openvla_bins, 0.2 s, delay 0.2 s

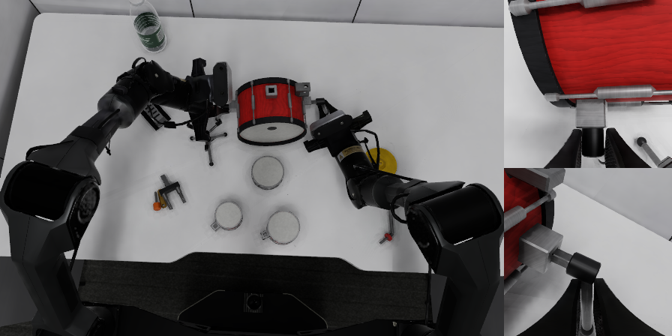R 159 -130 872, -27 -78 57, 87 -45 -20, 7. L -65 -132 850, 53 4 85, 5 99 -9, 15. Camera 864, 0 -27 -96

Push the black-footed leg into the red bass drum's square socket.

126 128 128 128 128 128 0 128 128 128 128 128 128 0
